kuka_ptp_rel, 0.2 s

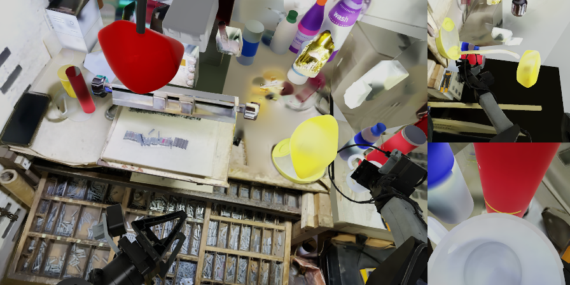R joints -18 151 114 -6 -1 0, 627 -435 -14, 69 -22 -69, -30 -95 0, 80. L joints -34 31 16 11 -3 -97, 242 73 235, 85 -53 -8, 13 6 99, 98. Camera 143 50 732, 50 2 -87, 26 -96 13

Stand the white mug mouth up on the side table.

R: PTP_REL {A1 -0.07, A2 0.14, A3 -0.07, A4 0.18, A5 -0.22, A6 -0.12}
R: GRIP(70.1)
